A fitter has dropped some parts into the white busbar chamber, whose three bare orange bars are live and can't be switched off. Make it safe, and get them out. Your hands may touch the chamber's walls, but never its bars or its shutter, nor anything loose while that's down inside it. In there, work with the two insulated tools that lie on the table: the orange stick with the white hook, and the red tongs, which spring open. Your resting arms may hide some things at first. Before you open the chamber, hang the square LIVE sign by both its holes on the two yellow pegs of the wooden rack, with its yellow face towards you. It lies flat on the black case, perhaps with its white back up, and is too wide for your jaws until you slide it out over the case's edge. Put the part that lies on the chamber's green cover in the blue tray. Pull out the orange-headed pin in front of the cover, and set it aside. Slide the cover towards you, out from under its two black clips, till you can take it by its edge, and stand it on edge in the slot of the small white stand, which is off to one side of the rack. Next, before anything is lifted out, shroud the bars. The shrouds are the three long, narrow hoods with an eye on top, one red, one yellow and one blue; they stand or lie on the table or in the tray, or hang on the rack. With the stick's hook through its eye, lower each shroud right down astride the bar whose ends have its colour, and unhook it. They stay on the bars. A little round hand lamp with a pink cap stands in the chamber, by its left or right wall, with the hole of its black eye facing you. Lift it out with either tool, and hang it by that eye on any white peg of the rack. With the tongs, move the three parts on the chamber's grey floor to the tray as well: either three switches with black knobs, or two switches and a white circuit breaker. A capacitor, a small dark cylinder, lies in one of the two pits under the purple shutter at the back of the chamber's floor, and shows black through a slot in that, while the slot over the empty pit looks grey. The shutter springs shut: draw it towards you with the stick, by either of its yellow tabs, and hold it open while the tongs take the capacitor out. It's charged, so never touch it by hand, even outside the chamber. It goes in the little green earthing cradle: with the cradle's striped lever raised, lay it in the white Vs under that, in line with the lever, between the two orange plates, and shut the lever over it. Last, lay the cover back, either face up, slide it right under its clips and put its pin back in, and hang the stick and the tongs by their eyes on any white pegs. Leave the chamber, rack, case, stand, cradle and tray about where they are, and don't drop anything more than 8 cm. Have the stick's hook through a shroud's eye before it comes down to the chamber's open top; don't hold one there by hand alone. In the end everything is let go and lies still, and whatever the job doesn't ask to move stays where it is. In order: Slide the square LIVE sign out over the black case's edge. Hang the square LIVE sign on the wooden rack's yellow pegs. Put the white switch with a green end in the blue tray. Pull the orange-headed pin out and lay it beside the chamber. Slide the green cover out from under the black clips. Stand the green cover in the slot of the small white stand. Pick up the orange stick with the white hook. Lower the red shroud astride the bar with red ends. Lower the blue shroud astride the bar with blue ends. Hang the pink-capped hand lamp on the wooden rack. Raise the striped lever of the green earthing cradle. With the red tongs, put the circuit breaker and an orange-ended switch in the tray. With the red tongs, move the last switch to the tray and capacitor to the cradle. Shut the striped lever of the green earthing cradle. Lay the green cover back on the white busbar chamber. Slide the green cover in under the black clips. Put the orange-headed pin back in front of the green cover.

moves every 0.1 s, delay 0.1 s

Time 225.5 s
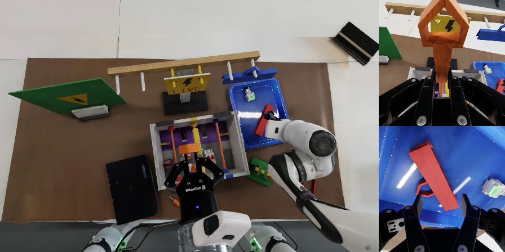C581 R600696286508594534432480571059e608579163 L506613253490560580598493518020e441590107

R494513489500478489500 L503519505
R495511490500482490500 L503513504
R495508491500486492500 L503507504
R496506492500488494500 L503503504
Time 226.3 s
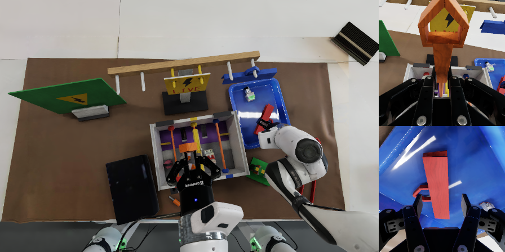C581 R597700284511592536413491549059e608580164 L506620254490560579598493517020e441590107

R499503494500497499500 L502500503
R499502495500497499500 L501500502
R499502495
R499502495
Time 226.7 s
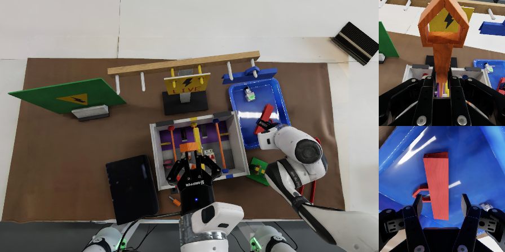C581 R597701283511592537412492547059e608580164 L507620254490559580598492517020e441590107

R500500496
R501499497
R502498499
R502497499
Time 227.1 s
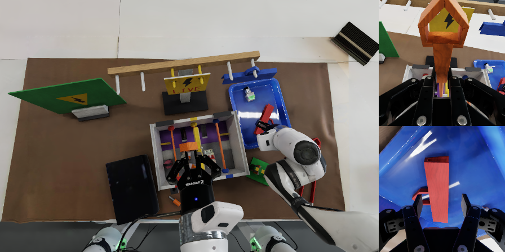C581 R597702283511593536411492546059e608580164 L507620254490559580598492517020e441590107

R501497499
R501497499
R500497499
R500497499
R500497499
R500497499
R501498499
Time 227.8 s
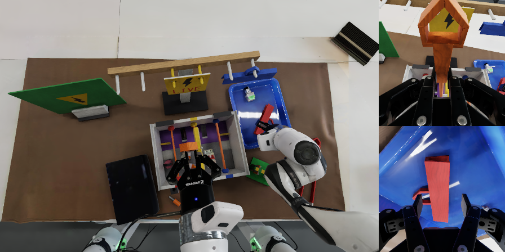C581 R597702283511592537411492546059e608580164 L507620254490559580598492517020e441590107

R501499498
R501500498
R501500498
hold
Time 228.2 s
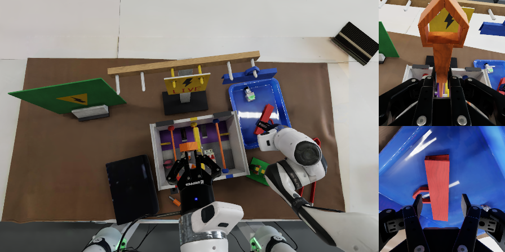C581 R597701283511592537411492546059e608579163 L507620254490559580598492517020e441590107

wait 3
L500502499
L498504497500499500490
L498504497
L498504497
L498504498
L497503498
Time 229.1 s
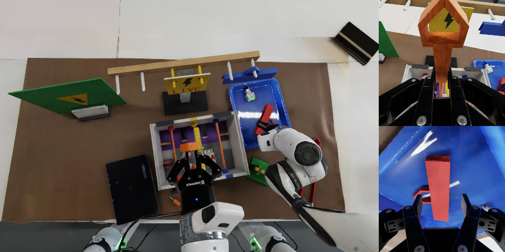C581 R597701282511592537411492546059e608579163 L507620254490559580598492517020e441590107

L497503498
L497503498
L498502498
L498501498
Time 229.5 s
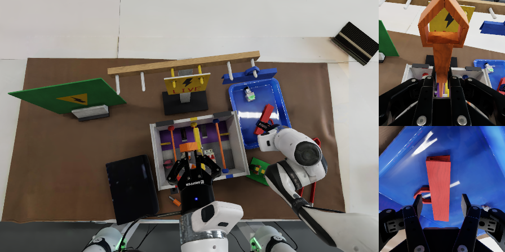C581 R597701282511592537411492546059e608579163 L507621254490559580598492518020e441590107

L499499498
L499499499
L499498499
L498498500
L498498500
L498498500
L498498500
L498498500
L498498500
L498499500
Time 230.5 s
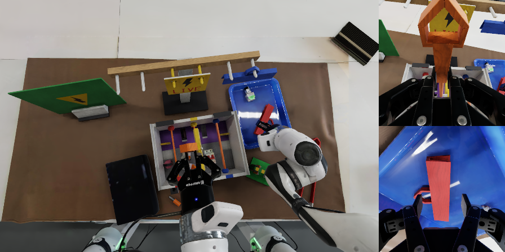C581 R597701282511592537411492546059e608579163 L507621254490559580598492518020e441590107

hold
hold
hold
L500502500
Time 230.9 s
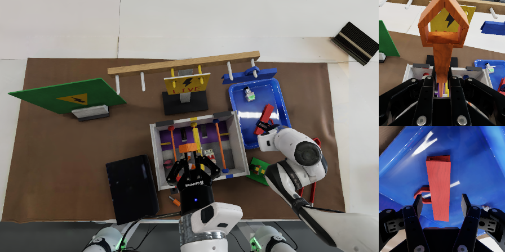C581 R597701282511592537411492546059e608579163 L506621254489559580598493518020e441591107

L500503500
L501505500
L501506500
L502507499
L503507499
L504507499
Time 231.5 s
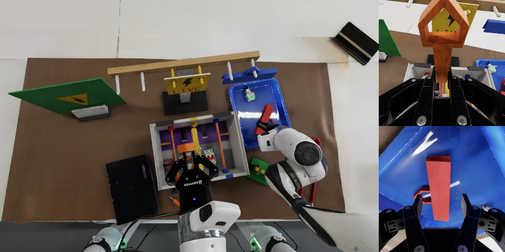C581 R597701282511592537411492546059e608579163 L505622254489559580598493519020e441591106

L504507500
L505508500
L505509501
L505510501
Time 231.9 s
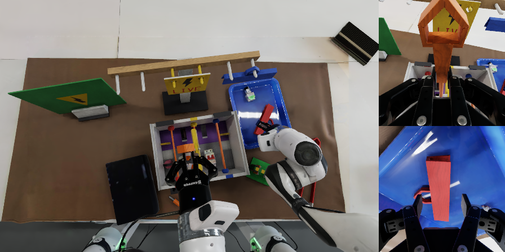C581 R597701282511592537411492546059e608579163 L505624253488559580598493519020e441591106

L505511501
L505510501
L505510501
L505510501
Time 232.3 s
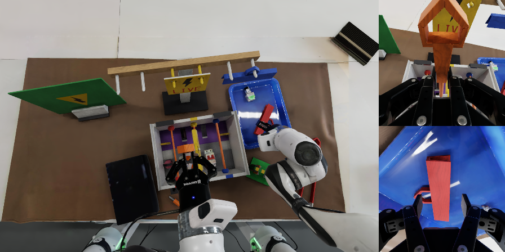C581 R597701282511592537412492546059e608579163 L505627253489559580598493519020e442591106

L505509502
L505509502
L505509502
L504509503
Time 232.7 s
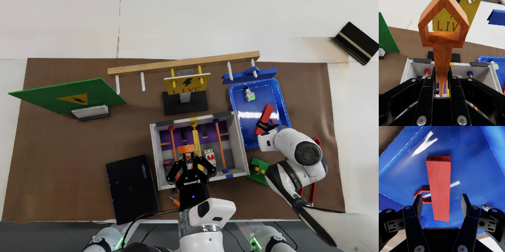C581 R597701282511592537412492546059e608579163 L505629253489560580598493519020e442591106

L504509503
L504510503
L504508503
L505509503
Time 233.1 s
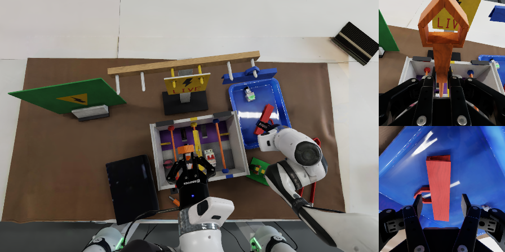C581 R597701282511592537412492546059e608579163 L505632253489560579598493519020e442592105

L505509504
L505508504
L504508504
L504508504
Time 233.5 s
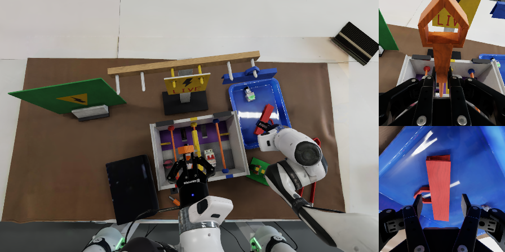C581 R597701282511592537411492546059e608579163 L505634253489560579598493519020e443592105

L504507504
L505507504
L505508504
L505506503
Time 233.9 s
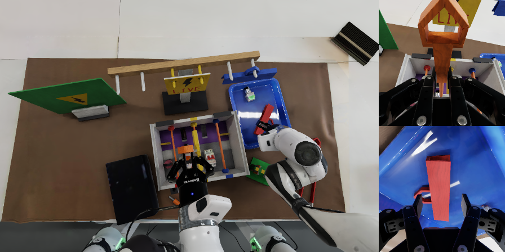C581 R597701282511592537411492546059e608579163 L505636253489560580598493519020e443592105

L500500500500500500490
hold
hold
hold
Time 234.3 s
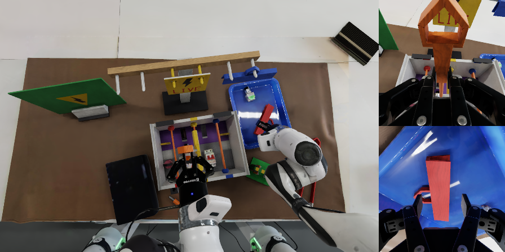C581 R597701282511592537412492546059e608579163 L505636253489559580598493519020e443592105

hold
L501498499
L501496499
L499496499
L497496498
L495497498
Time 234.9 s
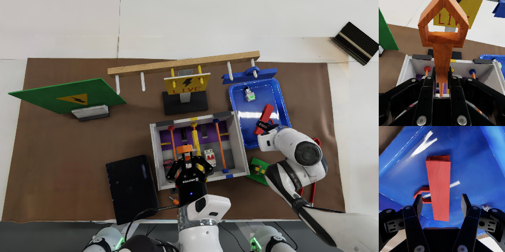C581 R597701282511592537412492546059e608579163 L504635253489559580598492519020e443592105

L493499497
L492500497
L492501497
L492501497
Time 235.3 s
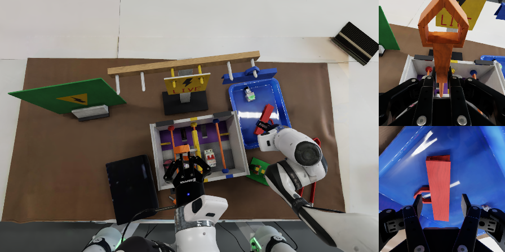C581 R597701282511592537412492546059e608579163 L502635253489559580598492520020e442592104

L493501497
L495500497
L498500498
L500500499500503502490
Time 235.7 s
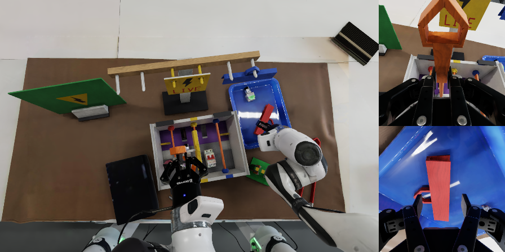C581 R597701282511592537412492546059e608579163 L500635252488559580597491521020e441592103

L500501499500503502490
L501501500500503502490
hold
hold
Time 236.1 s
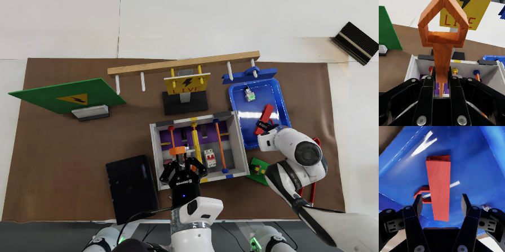C581 R597701282511592537412492546059e608579163 L500635252488559580598492520020e441592103

hold
hold
hold
hold
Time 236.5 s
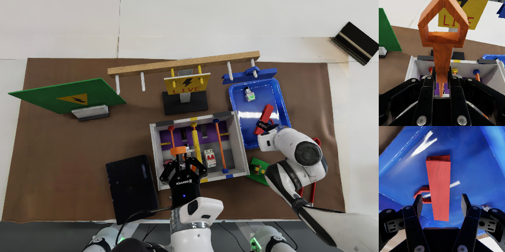C581 R597701282511592537412492546059e608579163 L500635252489559580598494518020e441592103

hold
R499504501
R499506501
R499508501
R498511502500499499500
R498514502
R498515503
R498516504
R497516505501499500500
